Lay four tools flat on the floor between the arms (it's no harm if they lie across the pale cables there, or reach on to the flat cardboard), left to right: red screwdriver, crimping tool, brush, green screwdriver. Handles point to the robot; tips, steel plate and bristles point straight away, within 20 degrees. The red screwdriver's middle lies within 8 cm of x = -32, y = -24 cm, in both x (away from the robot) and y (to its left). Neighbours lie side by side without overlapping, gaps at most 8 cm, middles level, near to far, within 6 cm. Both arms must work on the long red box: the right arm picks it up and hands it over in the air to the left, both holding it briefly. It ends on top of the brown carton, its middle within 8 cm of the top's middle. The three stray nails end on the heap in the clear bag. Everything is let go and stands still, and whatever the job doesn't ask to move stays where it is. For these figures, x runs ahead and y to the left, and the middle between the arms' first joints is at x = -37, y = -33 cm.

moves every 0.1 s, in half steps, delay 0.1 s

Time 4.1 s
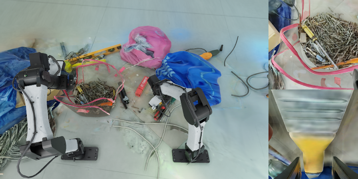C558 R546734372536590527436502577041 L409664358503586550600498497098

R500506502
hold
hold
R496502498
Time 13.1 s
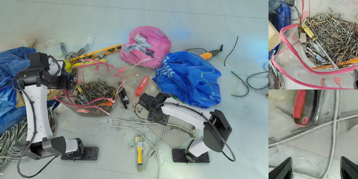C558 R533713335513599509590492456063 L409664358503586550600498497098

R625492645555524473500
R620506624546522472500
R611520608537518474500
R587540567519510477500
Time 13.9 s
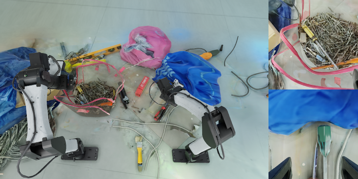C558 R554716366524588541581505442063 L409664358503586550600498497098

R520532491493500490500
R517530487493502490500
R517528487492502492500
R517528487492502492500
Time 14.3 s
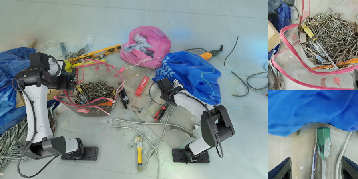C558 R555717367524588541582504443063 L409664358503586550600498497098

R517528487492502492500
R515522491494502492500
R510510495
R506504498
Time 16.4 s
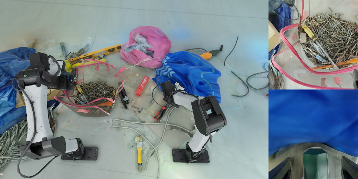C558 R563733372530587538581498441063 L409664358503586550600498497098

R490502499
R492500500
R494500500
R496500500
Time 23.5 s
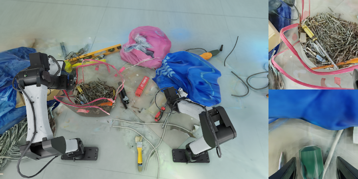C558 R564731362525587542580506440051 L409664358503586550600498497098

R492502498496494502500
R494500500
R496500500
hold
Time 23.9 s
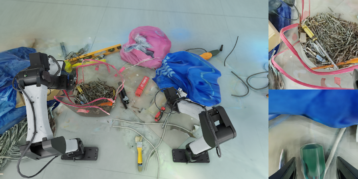C558 R563732362523588541581506442051 L409664358503586550600498497098

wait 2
R500496502
R500496504
R500496504
R498496504
R498496504
R500496504
R500496504
R498496504
R500496504
hold
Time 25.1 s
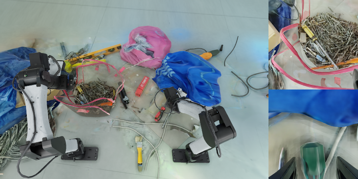C558 R563732362523588541582506443051 L409664358503586550600498497098

hold
hold
R500500500502500500460
R500500500502500500460
R500500500500500500469
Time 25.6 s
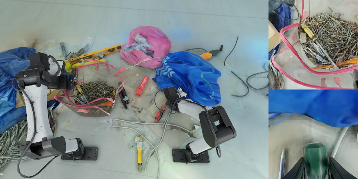C558 R562732362523588541582506443030 L409664358503586550600498497098

R500500500500500500472
R500500500500500500471
R500500500500500500471
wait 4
R500484500
R500468500
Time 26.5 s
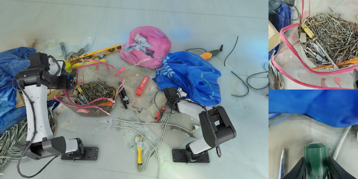C558 R563732362523588541582505443029 L409664358503586550600498497098

R492444498500492502490
R484420501504482504490
R462418492502454508490
R445430477496430508490
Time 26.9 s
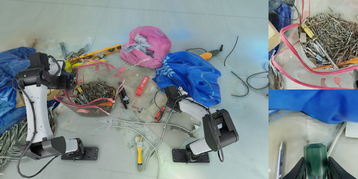C558 R562726359522590538584502446029 L409664358503586550600498497098

R432448456490406505490
R421458446488390505490
R413466435490380505490
R414476423490376503490
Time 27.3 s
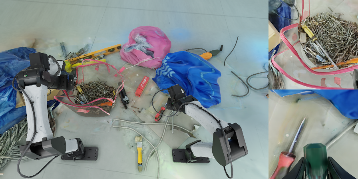C558 R555717353503593537599503485029 L409664358503586550600498497098

R416484414492374504490
R419492404492372502490
R423498396494372504490
R426502392496372504490
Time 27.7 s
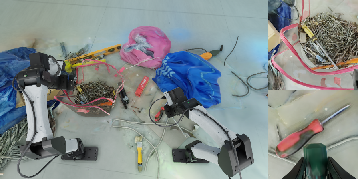C558 R544714342483595528590503543029 L409664358503586550600498497098

R432504386498372506490
R434506384500372508490
R440508379500374508490
R444508377500376508490
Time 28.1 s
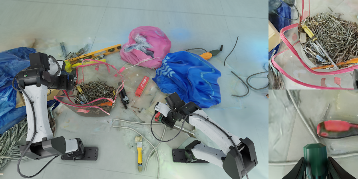C558 R534714326471595511548505588029 L409664358503586550600498497098

R451512373497376510490
R457512374495378510490
R463518370493380510490
R467522368489380509490
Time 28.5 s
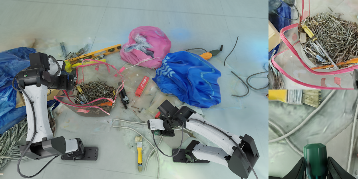C558 R527715308470595491487505599029 L409664358503586550600498497098

R473526366485382509490
R477526365483384509490
R481526363482384509490
R483526363480386509490
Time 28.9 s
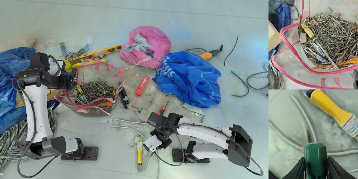C558 R522719288480594471431507572029 L409664358503586550600498497098

R484526377477398511490
R482522391475408513490
R480528423477434513490
R485536445481456511490
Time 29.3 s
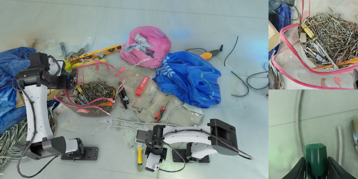C558 R521726271501591458404513526029 L409664358503586550600498497098

R492530466485476509490
R503524472488488503490
R513516475488494499490
R517512477488496495490
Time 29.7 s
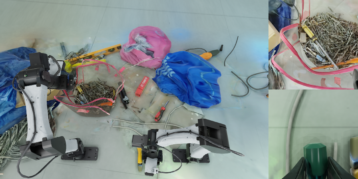C558 R518730269501590456401508513029 L409664358503586550600498497098

R517506477488496495490
R515504477488496495490
R515504479488498497490
R515504479488498497490
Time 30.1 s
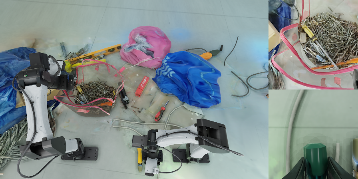C558 R518731268502589455401508512029 L409664358503586550600498497098

R511502483490498497490
R505500486494498498490
R502500492
R502500496
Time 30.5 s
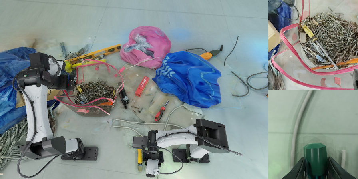C558 R519731266503588452401510511029 L409664358503586550600498497098

hold
hold
R502500500500500500520
R502500500500500500520
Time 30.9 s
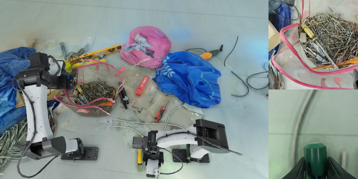C558 R519731266503588452401510511031 L409664358503586550600498497098

R502500500500500500517
hold
R500502504
R502502504
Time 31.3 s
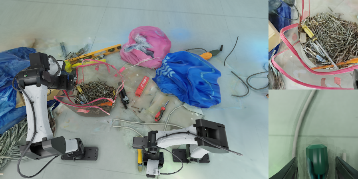C558 R520731265503587451401510511048 L409664358503586550600498497098

R502488504
R500472504
R497448512504502502500
R485424519508502506500
R481422563520508507507
R486434605532514506507
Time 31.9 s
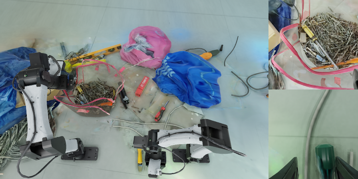C558 R523724265509587451402516511050 L409664358503586550600498497098

R500452650544520500511
R511460673552520499508
R520468687558520497512
R528472692560518493508
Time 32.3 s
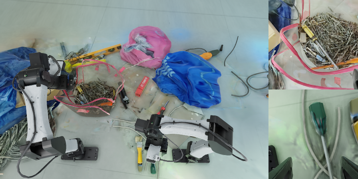C558 R524717285506593464405517527064 L409664358503586550600498497098

R536472694563520491510
R542474694561520487507
R546478689559520487500
R547480683555520487500
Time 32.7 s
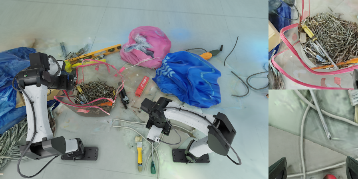C558 R528715313506599489411510544076 L409664358503586550600498497098

R540482652547516488500
R534484622539514488500
R526500579527508489500
R519512555518504493500
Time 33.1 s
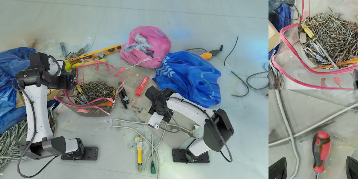C558 R533715332508599508416503553076 L409664358503586550600498497098

R516518537512502495500
R519524521506502492500
R519518515502504492500
R519508515502504492500
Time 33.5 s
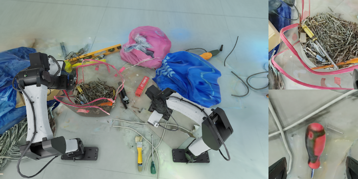C558 R533718336508599512416500554076 L409664358503586550600498497098

R517502515504504494500
R515500515504504494500
R515500515504504494500
R515500515504504494500
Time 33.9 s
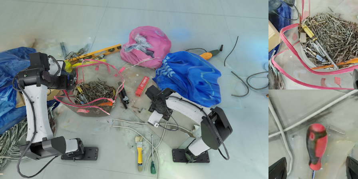C558 R533719337509599512416501554076 L409664358503586550600498497098

R511500513504502494500
R506500508
R504498506
R500498504
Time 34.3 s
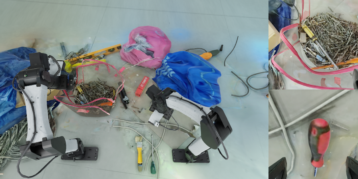C558 R535719338512598513416503555076 L409664358503586550600498497098

hold
hold
hold
R498512502
R498524502
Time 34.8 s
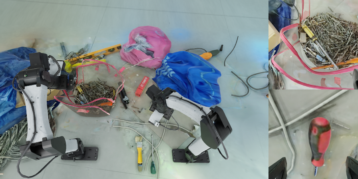C558 R535719338512598514416502555076 L409664358503586550600498497098

R502550498498502500500
R508570492
R512570493494504496500
R513560491494502496500
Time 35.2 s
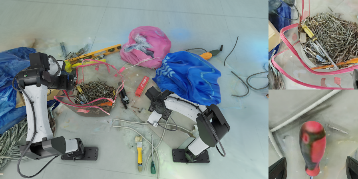C558 R534727340510598516417500555076 L409664358503586550600498497098

R510542493
R510532495
R508520494
R508512492
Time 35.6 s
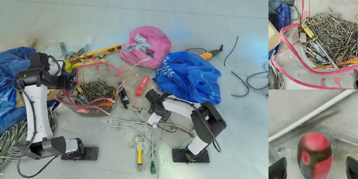C558 R534733341511598515417501556076 L409664358503586550600498497098

R507508490
R507508490
R507508490
R506508492
R504504494
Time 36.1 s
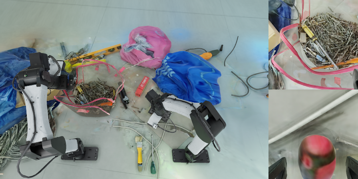C558 R535734340512598514417502556076 L409664358503586550600498497098

R502502496
hold
hold
hold
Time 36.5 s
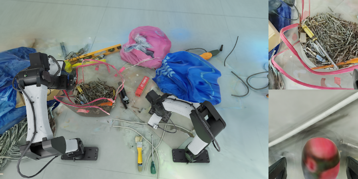C558 R535734340512598514417502556076 L409664358503586550600498497098

hold
R500500500500500502460
R500500500500500500460
R500498500500500500460
R498498500500500502462
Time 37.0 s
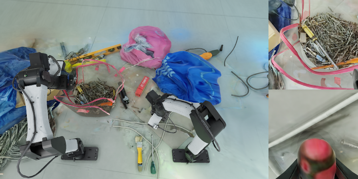C558 R535734339512598514417502556038 L409664358503586550600498497098

R498498500500500502463
R498498500500500500463
hold
R498482502
R498468500
R490444499
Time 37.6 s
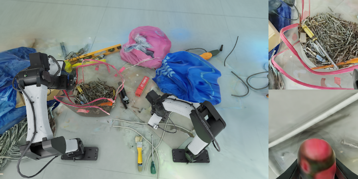C558 R536734339513598513417504556038 L409664358503586550600498497098

R476422503506498506490
R435418487511492511490
R402426459513486511490
R374442425512480509490
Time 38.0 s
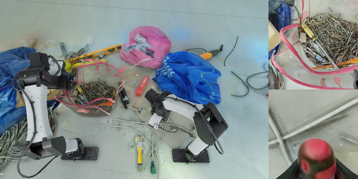C558 R533727335514598511415507552038 L409664358503586550600498497098

R364452411510482509490
R359460404510486509490
R359472400506488506490
R361486395504488502490
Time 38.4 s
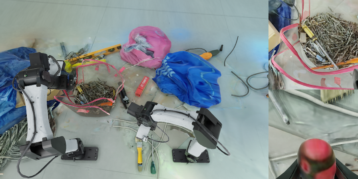C558 R509721316510598516406504535038 L409664358503586550600498497098

R361490393504488504490
R362492391506488506490
R364496389504488506490
R366504387504488504490
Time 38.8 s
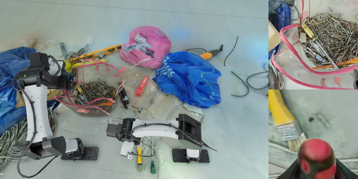C558 R490722300508598517403504524038 L409664358503586550600498497098

R368514385504486504490
R381526396504488506490
R397534406502488506490
R433538438502494504490
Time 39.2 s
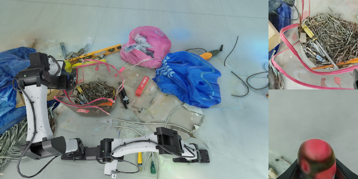C558 R469726282506598518401503513038 L409664358503586550600498497098

R460542464
R479532483
R481524489502502506490
R489514489
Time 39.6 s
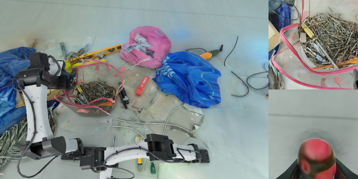C558 R464733277506598519401504511038 L409664358503586550600498497098

R497512490
R503512490
R501510490
R501510490
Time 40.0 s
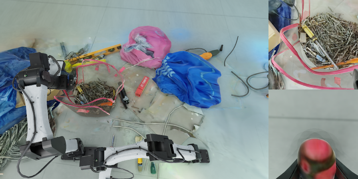C558 R463734277504598518401502511038 L409664358503586550600498497098

R500508492
R498504494
hold
hold
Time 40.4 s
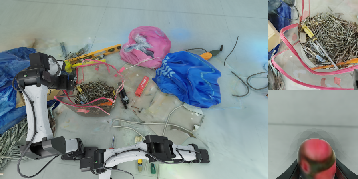C558 R463735276505598519401502511038 L409664358503586550600498497098

hold
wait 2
R500498500500500500520
R500498500500500500520
R500498500500500500517
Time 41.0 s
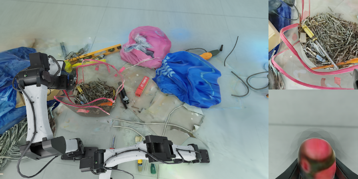C558 R463735276505598520401503511047 L409664358503586550600498497098

hold
hold
hold
R498482500
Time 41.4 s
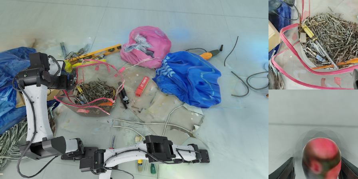C558 R463735276505598520401503511056 L409664358503586550600498497098

R498466500
R500440508
R501422518
R519412559502506506500
R533402600503510510500
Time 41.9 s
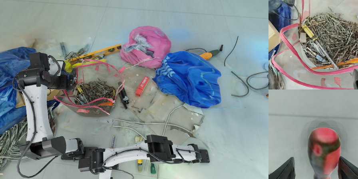C558 R465730276508598520401506512056 L409664358503586550600498497098

R551396641505516510500
R568400664506516508500
R573416668506514504506
R576428664506512500506
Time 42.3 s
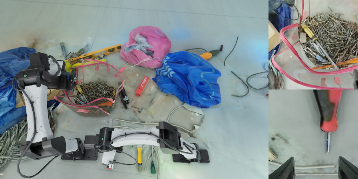C558 R471717297506598521403502523057 L409664358503586550600498497098

R578438660506510500505
R578440660506510502500
R582440658508510502500
R584440659508510504500
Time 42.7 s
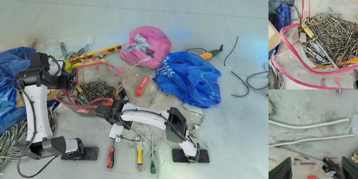C558 R482711325510597522406502534063 L409664358503586550600498497098

R578440660510510507500
R574440664512508509500
R567460666512508507500
R563488668510508501500
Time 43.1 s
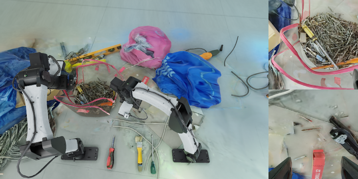C558 R495702356507596526411494546063 L409664358503586550600498497098

R550532649506506494500
R541558632506504492500
R527562590504500494500
R517556559
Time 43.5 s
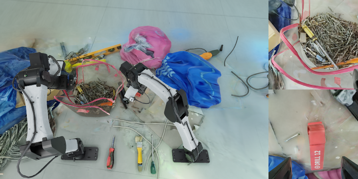C558 R502710376511595528414495551063 L409664358503586550600498497098

R512538531
R515534513
R518526507496498496500
R516520505
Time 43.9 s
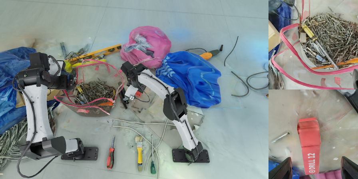C558 R501715381510595530414493550063 L409664358503586550600498497098

R516514505
R516514505
R516516505
R514512505
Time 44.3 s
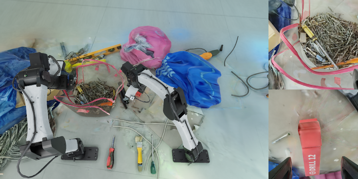C558 R502716381510595530414494550063 L409664358503586550600498497098

R508508502
R502504500
hold
hold
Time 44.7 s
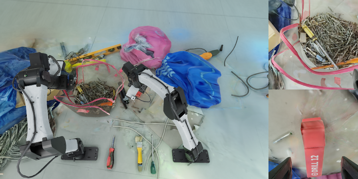C558 R503717382511595529413495550063 L409664358503586550600498497098

hold
R502514502
R504526506
R509546511
R511558517500504500500
R511560515
